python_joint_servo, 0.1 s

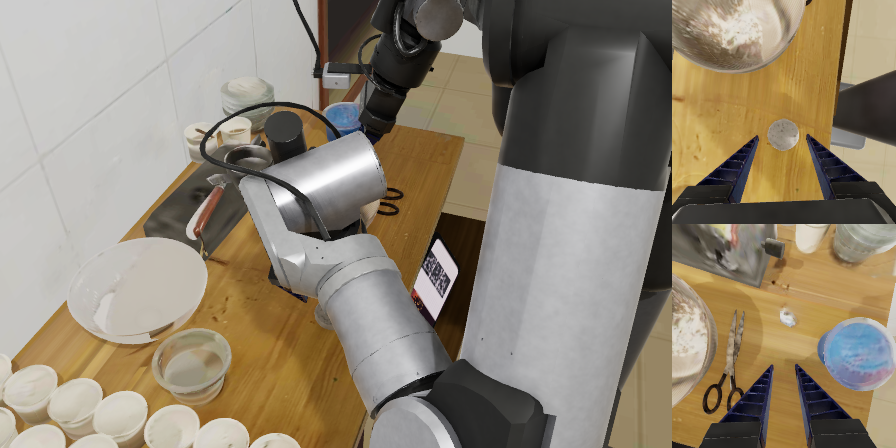R joints -3 -37 13 -119 -31 78 -83, 335 -247 32, 40 15 -90, 35 -94 0, 33. L joints -4 30 -28 -126 37 85 125, 229 80 32, 9 -41 -91, -98 -22 0, 73. Camera 0 586 636, 31 -69 -65, -91 -41 0
right.servo_j([-0.060, -0.643, 0.223, -2.076, -0.543, 1.353, -1.451])
right.gripper.move(0.033)
left.servo_j([-0.077, 0.525, -0.489, -2.196, 0.638, 1.485, 2.180])
left.gripper.move(0.073)

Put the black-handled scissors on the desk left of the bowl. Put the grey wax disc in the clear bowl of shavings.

right.servo_j([0.072, -0.623, 0.238, -2.179, -0.468, 1.261, -1.439])
left.servo_j([-0.077, 0.525, -0.489, -2.195, 0.638, 1.485, 2.181])
left.gripper.move(0.072)
